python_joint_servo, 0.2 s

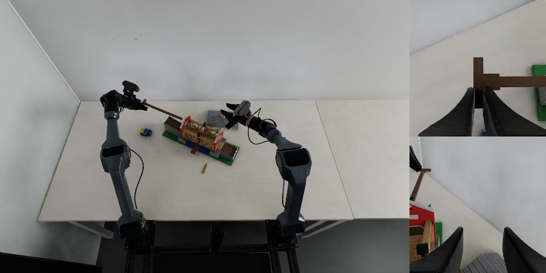R joints 9 118 -74 -62 -48 41, 516 -83 214, 66 74 -15, 75 -65 9, 38. L joints 12 139 -136 -25 65 44, 594 347 163, 54 -27 -79, -45 -89 -1, 9. Camera -170 17 1070, 53 0 -85, -1 -100 -1
right.servo_j([0.163, 2.056, -1.293, -1.084, -0.834, 0.711])
right.gripper.move(0.038)
left.servo_j([0.215, 2.426, -2.373, -0.444, 1.127, 0.771])
left.gripper.move(0.009)

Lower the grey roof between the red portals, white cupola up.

right.servo_j([0.158, 2.148, -1.402, -0.989, -0.769, 0.670])
left.gripper.move(0.000)
